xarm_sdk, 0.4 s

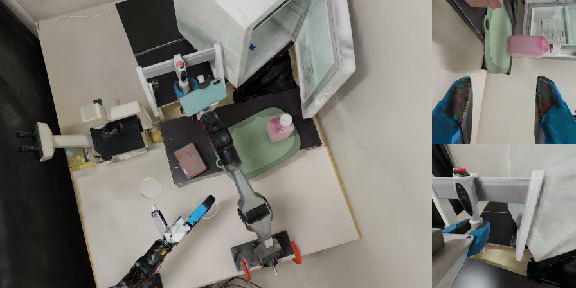R 664 -164 314, 91 14 -40, 15 -99 -1, 33. L 237 -130 238, 52 -82 -24, 12 -20 97, 74. Camera 172 -140 1534, 20 -6 -98, -30 -96 0
right.set_servo_cartesian([663.9, -164.1, 313.6, -179.1, -66.6, 8.0])
right.set_gripper_position(200)
left.set_servo_cartesian([237.2, -130.0, 238.3, 103.6, -0.4, 32.3])
left.set_gripper_position(443)

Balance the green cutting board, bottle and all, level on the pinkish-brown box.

right.set_servo_cartesian([663.6, -164.2, 324.6, -179.2, -65.6, 8.1])
right.set_gripper_position(142)
left.set_servo_cartesian([237.2, -130.0, 238.3, 103.7, -0.3, 32.4])
left.set_gripper_position(434)
